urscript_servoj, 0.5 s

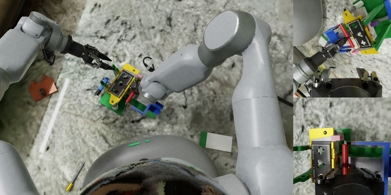R joints 28 80 -118 91 -151 19 4, 422 -12 141, 25 24 -94, -65 -68 -34, 16. L joints -19 -65 95 -43 97 -13 -75, 506 57 304, -32 -74 -59, 80 12 -59, 66. Camera 115 -5 1261, 24 -5 -97, -20 -98 0
servoj([0.4951, 1.4028, -2.0653, 1.5853, -2.6378, 0.3379, 0.0754]) # right
rq_move(214) # right
servoj([-0.3310, -1.1338, 1.6608, -0.7474, 1.6978, -0.2276, -1.3026]) # left
rq_move(80) # left

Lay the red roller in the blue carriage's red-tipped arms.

servoj([0.4958, 1.3969, -2.0698, 1.6089, -2.6343, 0.3685, 0.0607]) # right
rq_move(255) # right
rq_move(81) # left
